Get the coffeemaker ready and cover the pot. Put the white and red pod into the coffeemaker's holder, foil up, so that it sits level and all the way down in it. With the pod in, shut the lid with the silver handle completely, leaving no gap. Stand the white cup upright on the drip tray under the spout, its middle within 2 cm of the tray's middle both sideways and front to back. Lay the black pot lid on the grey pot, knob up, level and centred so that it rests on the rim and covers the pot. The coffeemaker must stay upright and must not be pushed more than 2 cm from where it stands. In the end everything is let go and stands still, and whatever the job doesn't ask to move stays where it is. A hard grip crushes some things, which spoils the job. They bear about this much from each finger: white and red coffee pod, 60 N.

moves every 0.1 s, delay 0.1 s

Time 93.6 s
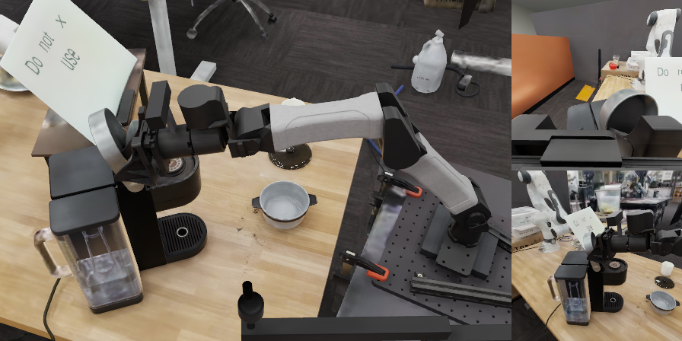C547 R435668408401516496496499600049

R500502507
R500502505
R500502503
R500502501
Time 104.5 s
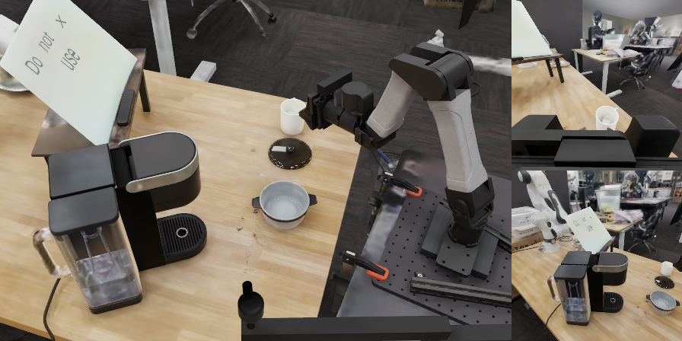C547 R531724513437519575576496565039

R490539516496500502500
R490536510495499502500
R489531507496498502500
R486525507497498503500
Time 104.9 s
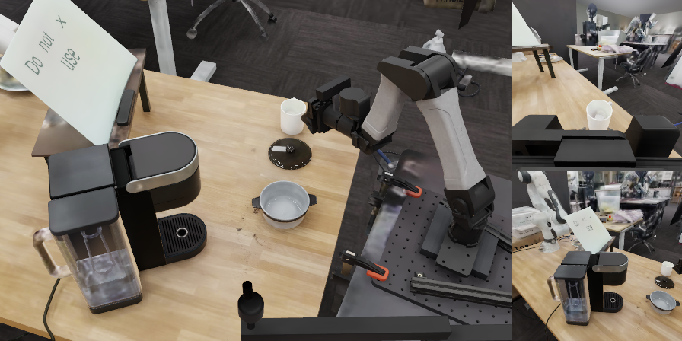C547 R534734519441521578579495561039

R485525506497498504500
R486525504496498504500
R486524501496497504500
R485521500496497504500
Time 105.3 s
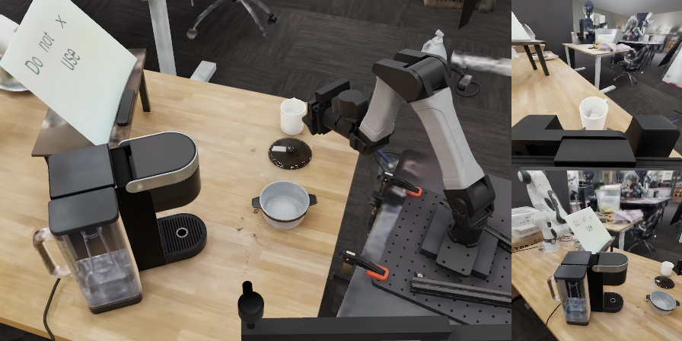C547 R535738522443522579580494559039

R484519499497497504500
R483519499497496504500
R484519499497496504500
R484520498497496504500
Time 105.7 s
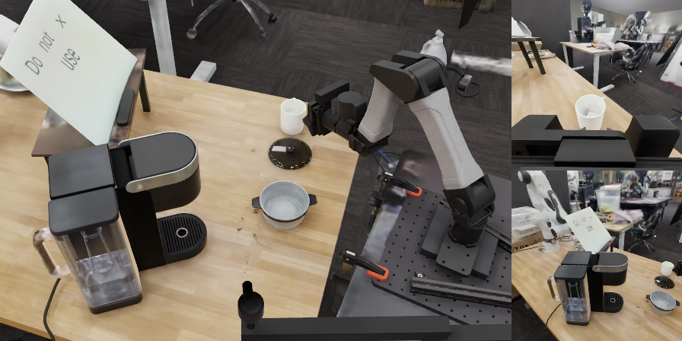C547 R536741525445523580581494558039

R484517497497496504500
R482515495496496504500
R482513494497496504500
R482513494497495505500
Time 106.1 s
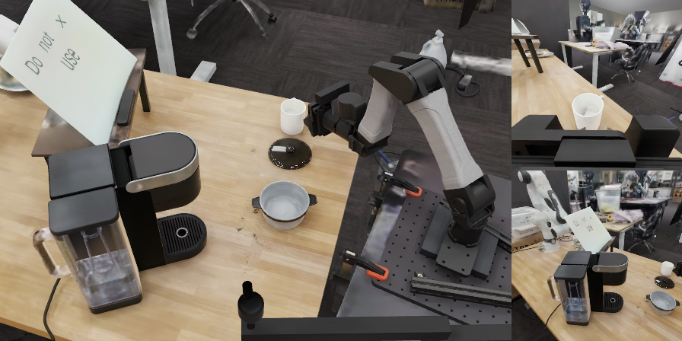C547 R537742526445523581582493557039

R482513493496495504500
R481513493496495504500
R483512492496495504500
R487508492497496504500
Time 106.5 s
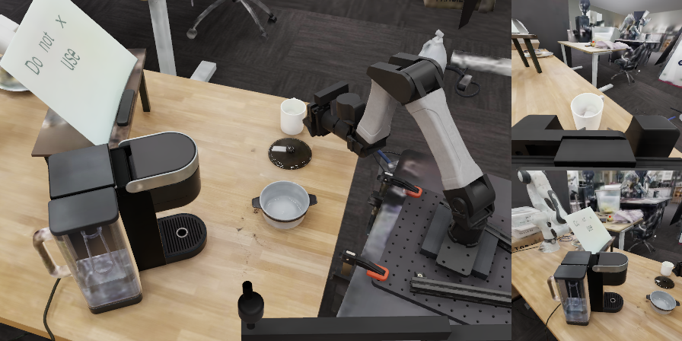C547 R536744527445523581582494557039

R489504493498497503500
R492500496499498502500
R495498499
R499498500
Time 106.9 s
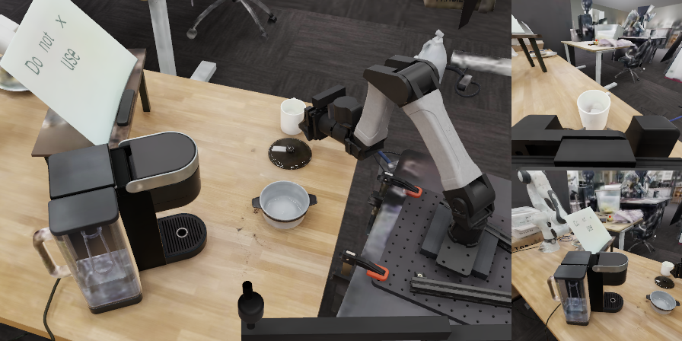C547 R533746525443524578580498560039

hold
hold
R499500499500499500534
R497501498500499500534
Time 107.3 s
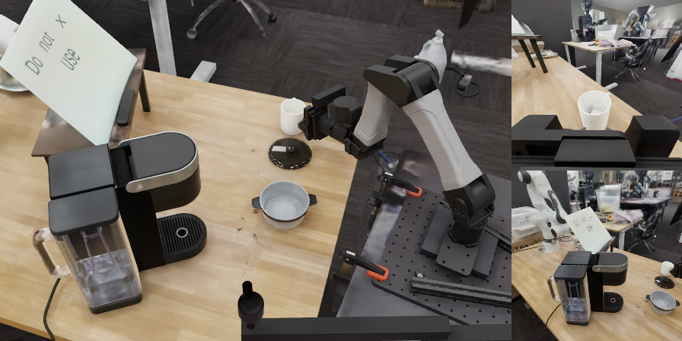C547 R533746525442523578580498560046

R497501498500499500521
R498501498
R497502502
R496503505
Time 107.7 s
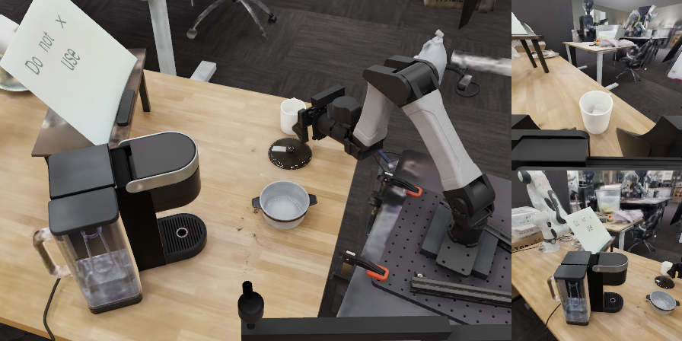C547 R532746524442523578580498560075

R493505510
R491508512
R491510513
R491510513
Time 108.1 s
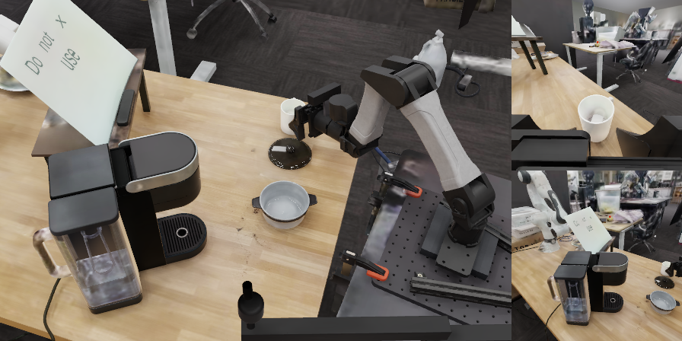C547 R529746528441522578580498560074

R494507508
R495506507
R495507507
R495508507
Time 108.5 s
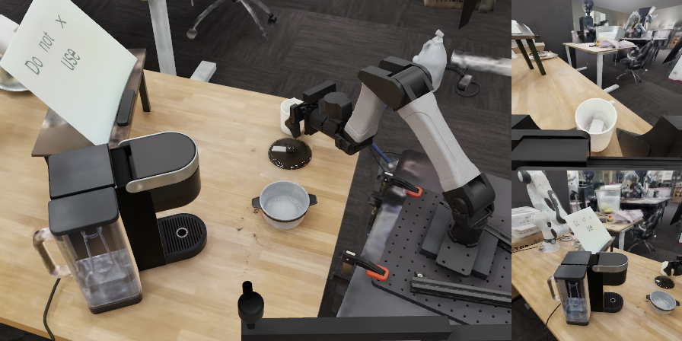C547 R527747532441522578580498560074

R497507504
R498507503
R497507504
R496507506
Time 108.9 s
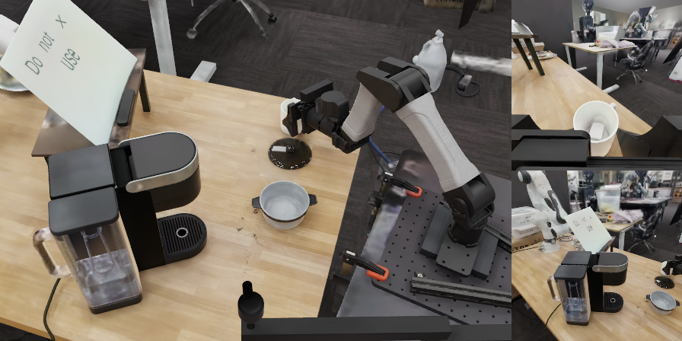C547 R525748534441522578580498560074

R496507506
R497506504
R499505501
R500506499
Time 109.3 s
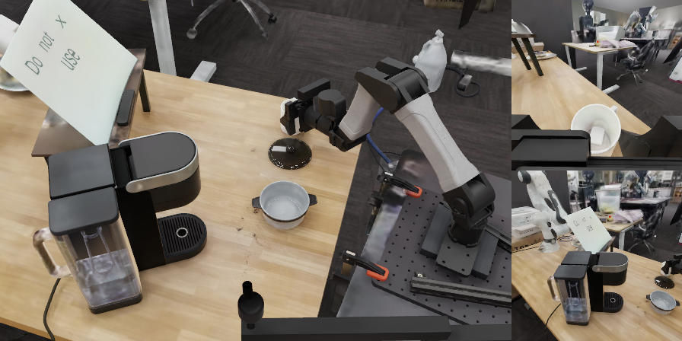C547 R524749536441522578580498560074

R501506499
R501506499
R500505499
R500505499
R500503499
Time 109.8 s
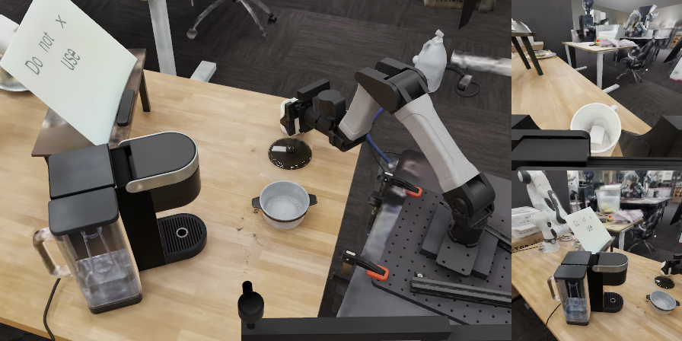C547 R524749536441523578580498560074

hold
hold
hold
R500500500500500500471
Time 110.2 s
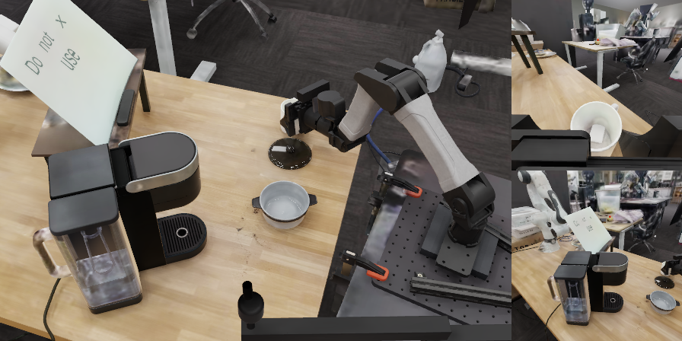C547 R524750535441523578580498560074

R500499501500500500471
R501500501500500500478
R501500501500500500478
R501500501500500500478
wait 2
R501489500
R501478500
R500459500
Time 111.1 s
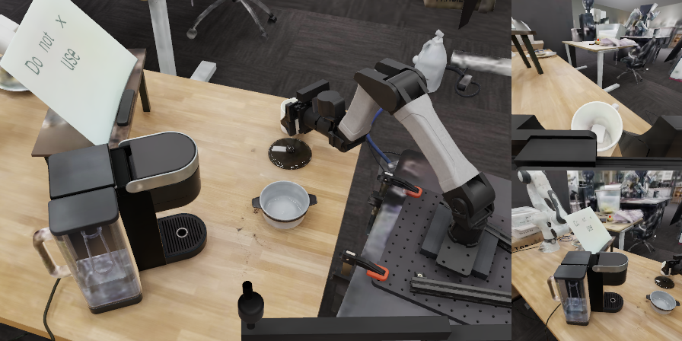C547 R524750535441524577580498561068

R500441500
R495427492504498502490
R492429496508498505490
R486422492509496506490
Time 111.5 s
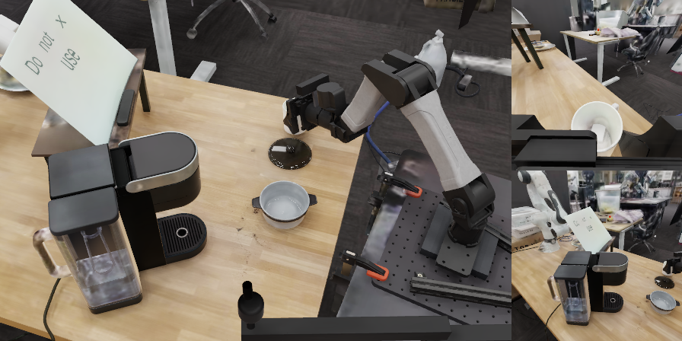C547 R525746533443532575579499561068

R481438479508494506490
R479451467507492505490
R476461461507490505490
R482466472506492504490
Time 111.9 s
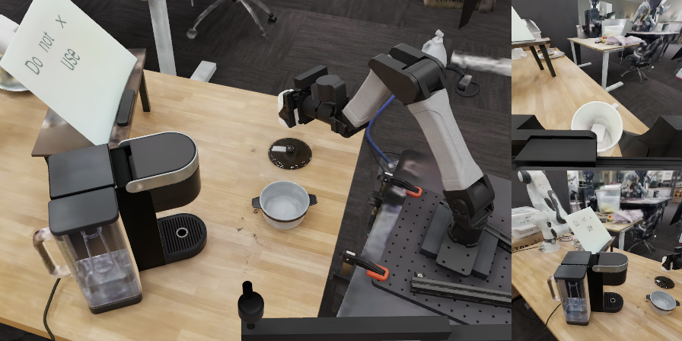C547 R521736527439529573576499564068

R483464474506493505490
R482459473507493506490
R480456469508492507490
R482457477508493507490
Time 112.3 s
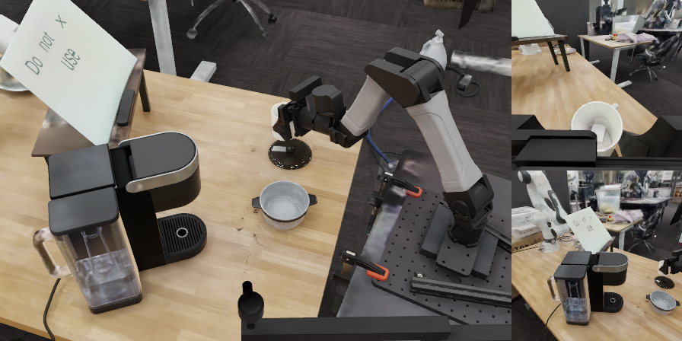C547 R516738516433531567570499571068

R481460475507493507490
R482462472507493506490
R481462467507492506490
R483462475507494506490
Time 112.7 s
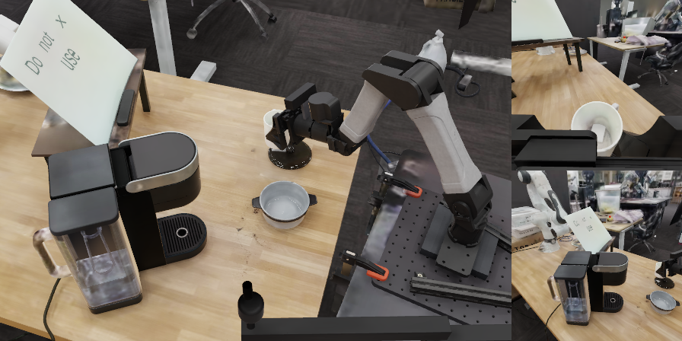C547 R510736504426529560563500578068

R482461475507494507490
R483461473507493507490
R482461468506492507490
R485462476506494507490
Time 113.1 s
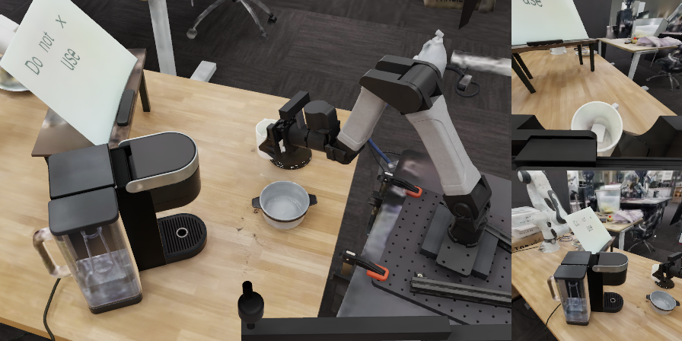C547 R505735494421529554556500583068

R483462474506494507490
R482462471506493508490
R480463466506492508490
R484464475505494507490
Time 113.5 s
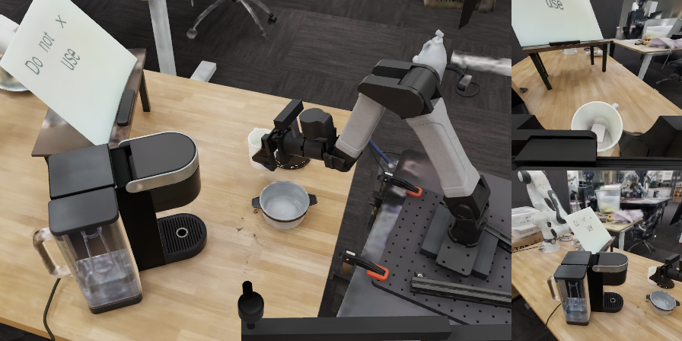C547 R499734483416528547549500587068

R485464474505495507490
R484463472505494508490
R482464467505493508490
R485465475505495508490
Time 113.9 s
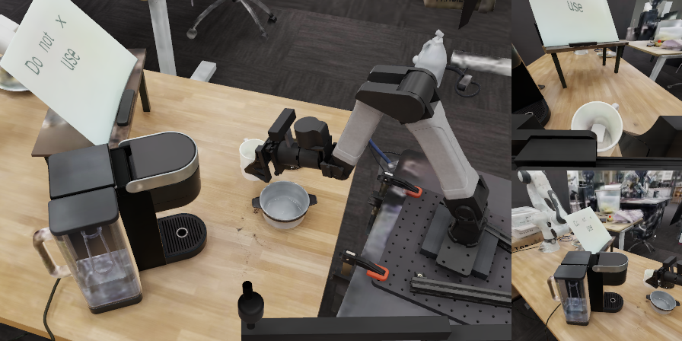C547 R495733474413527541542500591068

R485466474504495508490
R484467473504495508490
R482467469504494508490
R486468476504496508490
